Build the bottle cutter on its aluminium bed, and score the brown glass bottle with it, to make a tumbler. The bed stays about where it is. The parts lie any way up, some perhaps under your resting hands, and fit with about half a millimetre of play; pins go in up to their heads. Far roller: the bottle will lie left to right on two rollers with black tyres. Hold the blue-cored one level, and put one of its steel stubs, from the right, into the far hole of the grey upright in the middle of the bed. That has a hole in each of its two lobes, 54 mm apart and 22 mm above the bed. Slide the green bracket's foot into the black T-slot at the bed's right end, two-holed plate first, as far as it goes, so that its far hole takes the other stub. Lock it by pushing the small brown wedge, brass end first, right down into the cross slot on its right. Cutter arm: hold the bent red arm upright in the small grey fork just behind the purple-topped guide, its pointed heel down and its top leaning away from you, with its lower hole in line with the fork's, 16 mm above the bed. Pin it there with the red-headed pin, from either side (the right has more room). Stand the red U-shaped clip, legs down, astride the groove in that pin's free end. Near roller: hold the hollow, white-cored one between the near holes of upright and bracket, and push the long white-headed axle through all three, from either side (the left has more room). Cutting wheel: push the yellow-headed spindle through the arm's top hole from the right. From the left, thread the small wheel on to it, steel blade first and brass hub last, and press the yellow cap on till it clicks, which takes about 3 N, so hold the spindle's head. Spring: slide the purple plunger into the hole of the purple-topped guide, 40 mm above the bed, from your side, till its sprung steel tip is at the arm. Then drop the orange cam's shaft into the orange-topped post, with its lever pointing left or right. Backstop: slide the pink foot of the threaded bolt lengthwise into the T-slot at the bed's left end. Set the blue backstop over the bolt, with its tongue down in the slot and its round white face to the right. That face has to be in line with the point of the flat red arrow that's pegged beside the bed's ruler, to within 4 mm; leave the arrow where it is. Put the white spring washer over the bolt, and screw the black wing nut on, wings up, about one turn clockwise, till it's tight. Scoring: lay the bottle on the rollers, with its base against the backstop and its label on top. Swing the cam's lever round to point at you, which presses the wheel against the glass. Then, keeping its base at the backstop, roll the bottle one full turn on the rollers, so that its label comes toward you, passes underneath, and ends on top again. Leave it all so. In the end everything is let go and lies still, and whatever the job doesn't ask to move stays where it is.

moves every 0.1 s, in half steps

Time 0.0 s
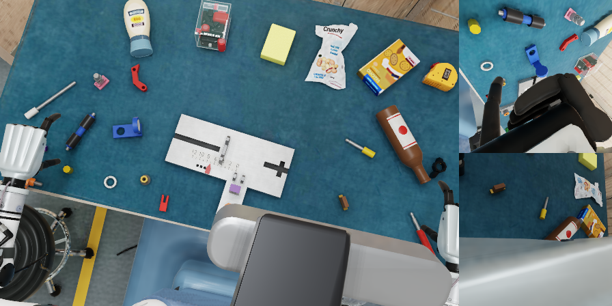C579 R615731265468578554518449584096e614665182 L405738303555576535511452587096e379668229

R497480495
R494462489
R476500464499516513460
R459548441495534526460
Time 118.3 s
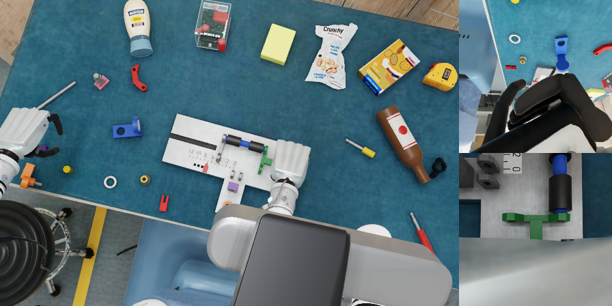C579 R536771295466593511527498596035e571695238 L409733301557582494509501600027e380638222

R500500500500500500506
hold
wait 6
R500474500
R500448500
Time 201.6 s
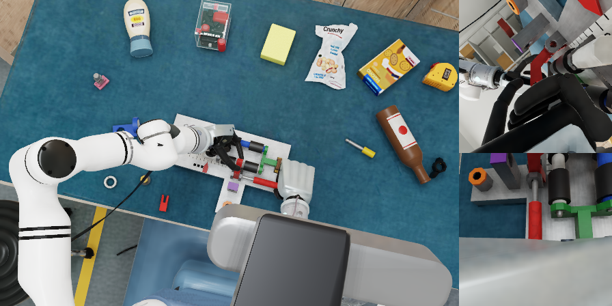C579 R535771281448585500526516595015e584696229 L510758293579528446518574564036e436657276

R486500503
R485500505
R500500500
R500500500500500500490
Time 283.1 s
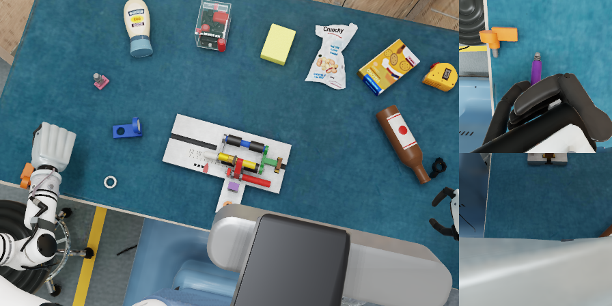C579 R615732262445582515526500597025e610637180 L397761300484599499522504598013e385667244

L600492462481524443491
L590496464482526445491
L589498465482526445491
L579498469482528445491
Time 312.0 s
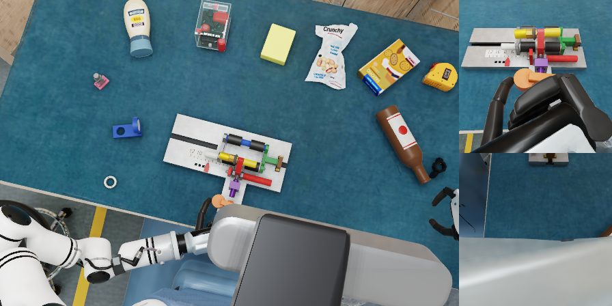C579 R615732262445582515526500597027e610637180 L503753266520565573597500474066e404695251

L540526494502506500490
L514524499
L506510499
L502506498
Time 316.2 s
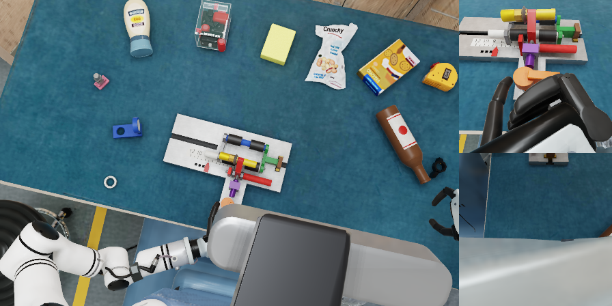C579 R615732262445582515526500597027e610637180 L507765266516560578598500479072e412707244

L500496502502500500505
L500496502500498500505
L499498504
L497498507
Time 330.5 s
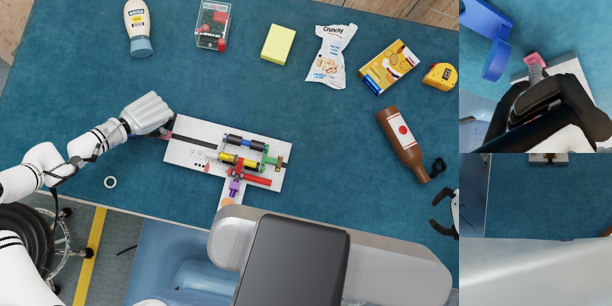C579 R615732262445582515526500597028e610637180 L461767316536586465572498570015e402671262

L512500497
L516500497
L516498497
L517498494
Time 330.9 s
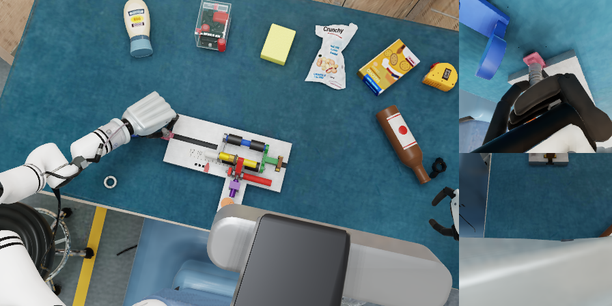C579 R615732262445582515526500597028e610637180 L463767316536587465572498570015e402671262

L500500500500500500490
L500500500
hold
hold
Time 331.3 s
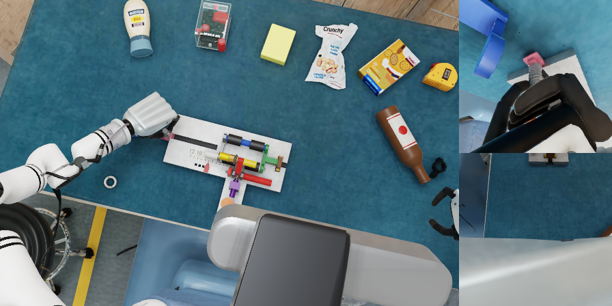C579 R615732262445582515526500597028e610637180 L463767315536587465572498570015e402671262

hold
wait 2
L498500500498500498490
hold
hold
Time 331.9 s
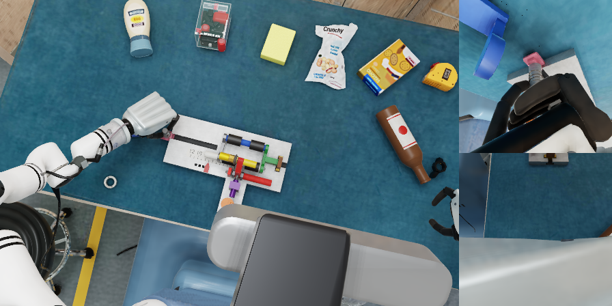C579 R615732262445582515526500597028e610637180 L463767315537586464571499570015e402671263

hold
hold
L506500499
L511500496
L513500495
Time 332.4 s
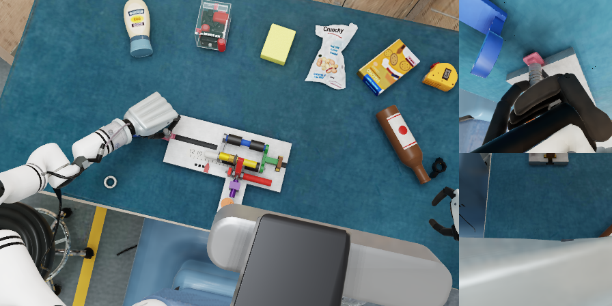C579 R615732262445582515526500597028e610637180 L464767315536586465572499570015e402671263

L515500495
L515500495
L515500495
L514500497
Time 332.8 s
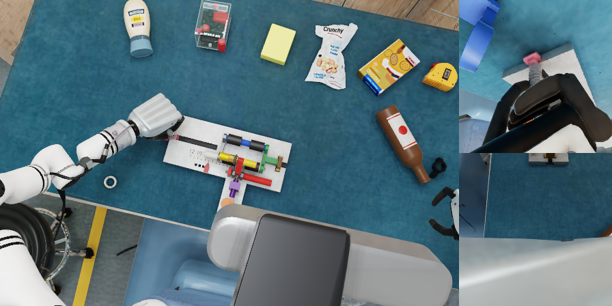C579 R615732262445582515526500597028e610637180 L467767314536586465572499570015e402672263

L516500497
L515500495
L517500494
L517500494
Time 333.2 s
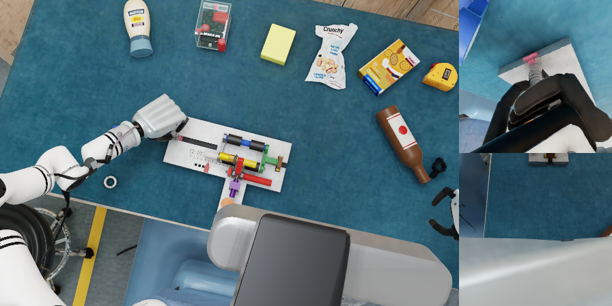C579 R615732262445582515526500597028e610637180 L469767314536586465572499570015e403672263

L513500495
L513500495
L515500495
L515500495
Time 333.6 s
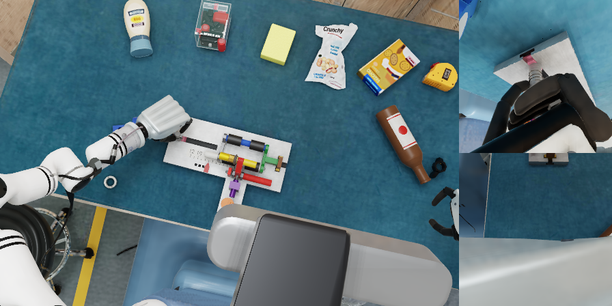C579 R615732262445582515526500597028e610637180 L472767313536586465572499570015e403673263

L515500495
L515500495
L515500495
L513500495
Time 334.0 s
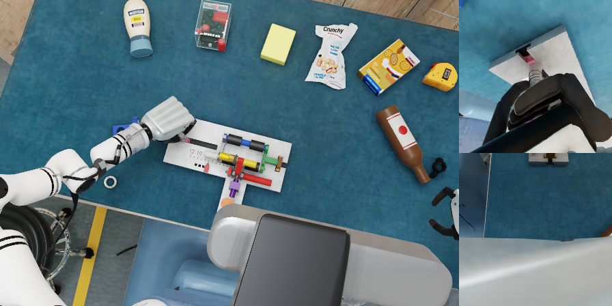C579 R615732262445582515526500597028e610637180 L474767313536586465572499570015e403674263

L515500495
L515500495
L515500495
L515500495
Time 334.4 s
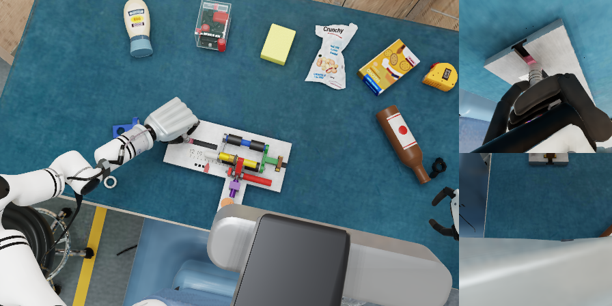C579 R615732262445582515526500597028e610637180 L476767312536586465571499570015e404674263

L515500495
L500500500
L500500500
hold
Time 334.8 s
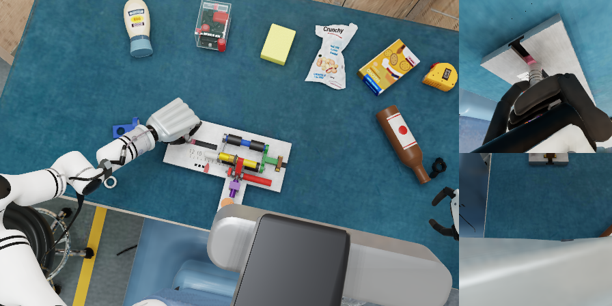C579 R615732262445582515526500597028e610637180 L477767312537586464572498570015e404675263

hold
hold
hold
L500500498
L497498497
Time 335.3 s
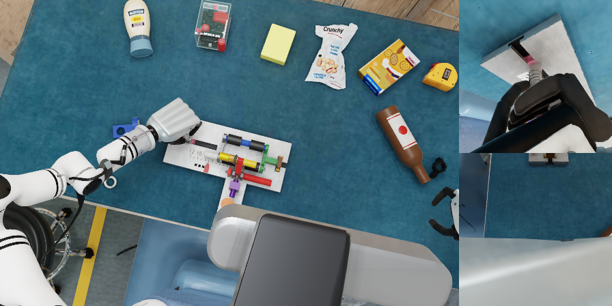C579 R615732262445582515526500597028e610637180 L477767311536586464572499570015e404675263

hold
hold
hold
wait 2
L506500501
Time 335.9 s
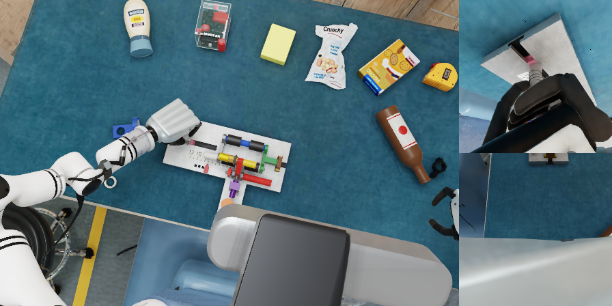C579 R615732262445582515526500597028e610637180 L477767311536586464572499570015e404675263

L512500499
L516498497
L500500500
L500500500
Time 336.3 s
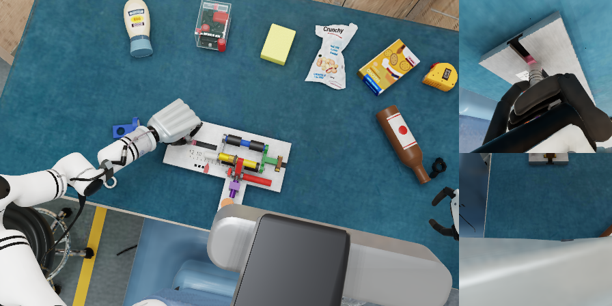C579 R615732262445582515526500597028e610637180 L478767311537586464571499570015e404675263

hold
hold
hold
L502498498502498502490
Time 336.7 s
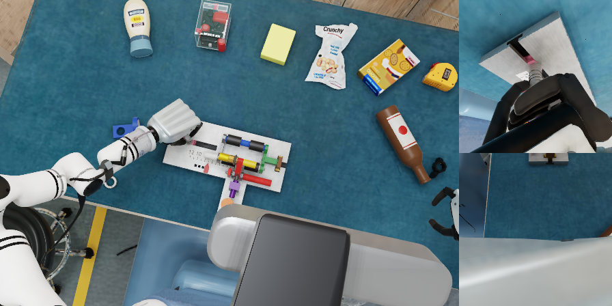C579 R615732262445582515526500597028e610637180 L478767311536587465572499570015e404675263

L499498496
hold
hold
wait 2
L508498498
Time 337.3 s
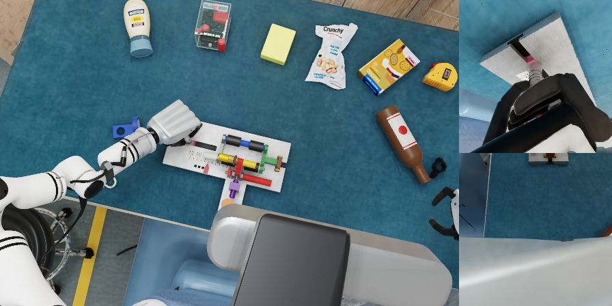C579 R615732262445582515526500597028e610637180 L477767310536587466571499570015e403675262

L514498497
L516498497
L500500500
L500500500
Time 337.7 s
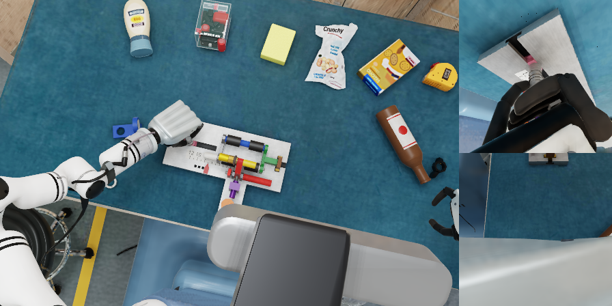C579 R615732262445582515526500597028e610637180 L478767310536586465571499571015e403675262

hold
hold
hold
L500500500
L500502498500498498490
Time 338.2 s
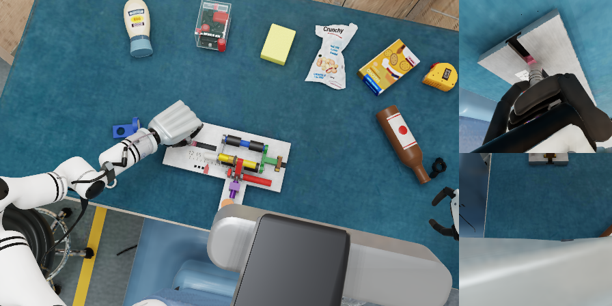C579 R615732262445582515526500597028e610637180 L478767310536587465571499571015e403675262

hold
hold
hold
hold
L503500497
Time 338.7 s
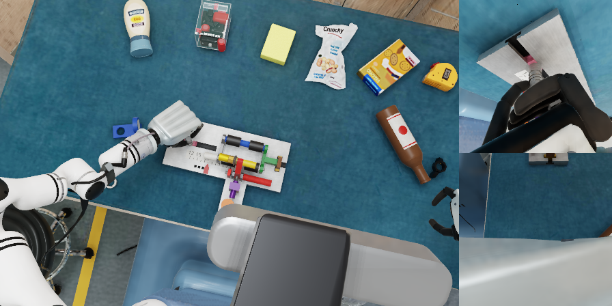C579 R615732262445582515526500597028e610637180 L478767310537586466570498571015e403676262

L507500496
L507500496
L505502497
hold
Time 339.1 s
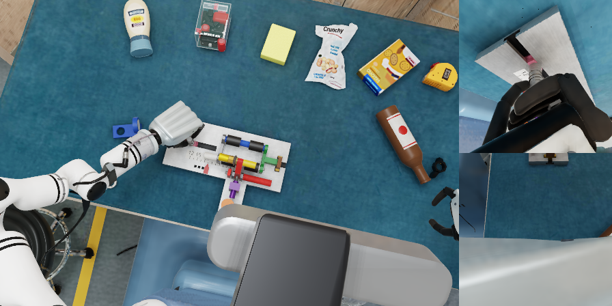C579 R615732262445582515526500597028e610637180 L479767310537586466570498571015e403676262

hold
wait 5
L496500501
L494500501
L494500501
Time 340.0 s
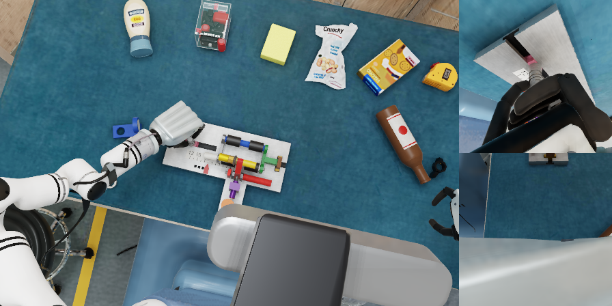C579 R615732262445582515526500597028e610637180 L479767310537586465570498571015e403676262

L494500501
L495500503
L495500503
L497500503
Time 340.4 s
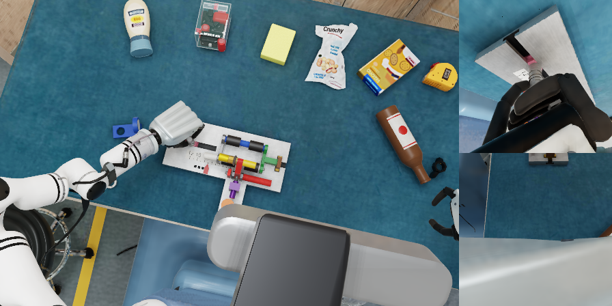C579 R615732262445582515526500597028e610637180 L479767310537586465570498571015e403676262

L496500501
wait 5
L498500502502498502518
L500500502500498502518
L500500502498498498514
L502500500500500498505
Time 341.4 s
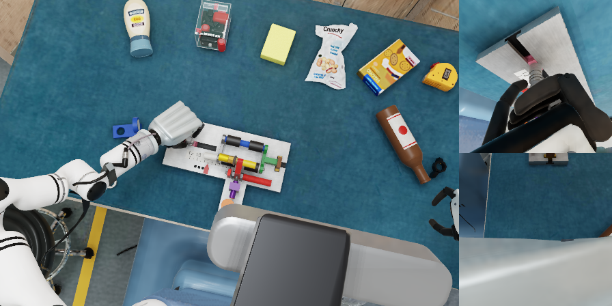C579 R615732262445582515526500597028e610637180 L479767310537586466570498572023e403676262

hold
hold
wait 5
L500470500
L500440500
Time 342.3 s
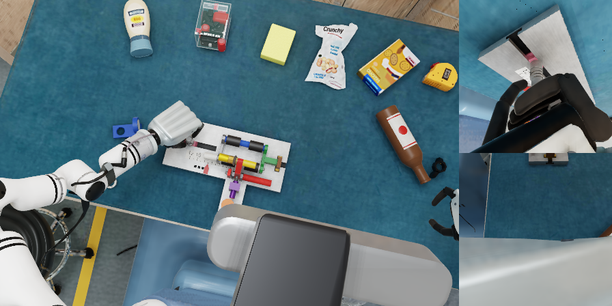C579 R615732262445582515526500597028e610637180 L478764310537587466570498571023e401674261

L475426509495480487535
L448432515489458476535
L422462519485442468520
L421482521486438462506
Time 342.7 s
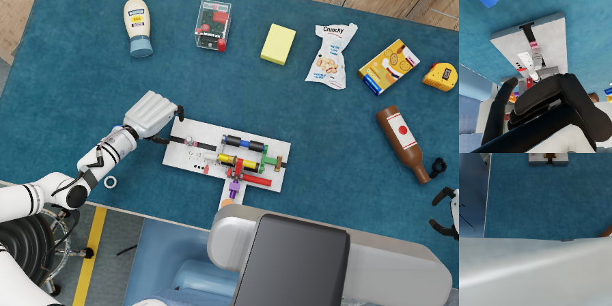C579 R615732262445582515526500597028e610637180 L468753313561576475545493589053e393669255

L418500518484438463505
L420500519486438462505
L416502520486440464500
L410506521487444468500
